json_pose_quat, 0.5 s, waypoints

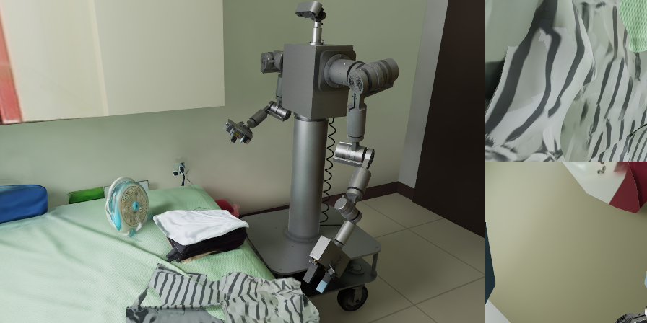R 290 -199 433, 38 92 5, -76 34 -55, 55. L 264 532 96, 69 25 -68, 69 8 72, 82. Camera 855 1408 923, -33 -88 -34, -94 35 0
{"right": {"position": [0.290, -0.199, 0.433], "rotation": [0.692, -0.533, 0.437, 0.213], "gripper": 0.055}, "left": {"position": [0.264, 0.532, 0.096], "rotation": [0.204, 0.586, 0.705, 0.343], "gripper": 0.082}}

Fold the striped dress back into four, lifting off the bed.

{"left": {"position": [0.270, 0.531, 0.023], "rotation": [0.139, 0.620, 0.723, 0.272]}}
